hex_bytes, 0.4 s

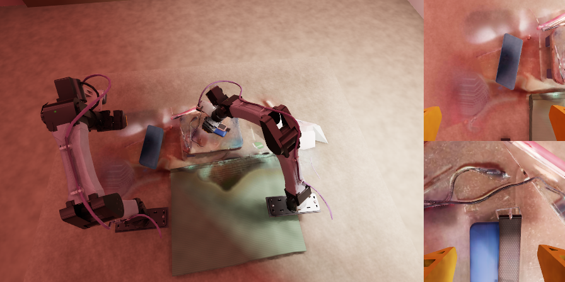R -23 911 575, -39 89 23, 48 -1 87, 70. L -372 648 408, -5 89 46, 99 0 11, 93. Camera 948, -1 89 46, 100 2 0

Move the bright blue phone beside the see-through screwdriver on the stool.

7F47FD80E7FB7E77FF3E8800800800800800800000
